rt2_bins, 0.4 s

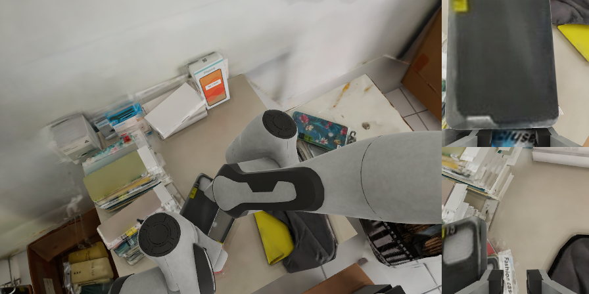R 488 -38 139, 11 32 -94, 48 -85 -24, 19. L 374 118 133, 3 -9 -100, -78 -63 3, 33. Camera 250 89 962, 35 -17 -92, -43 -90 0

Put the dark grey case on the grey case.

0 111 131 97 128 129 134 185 108 130 97 127 127 134 149
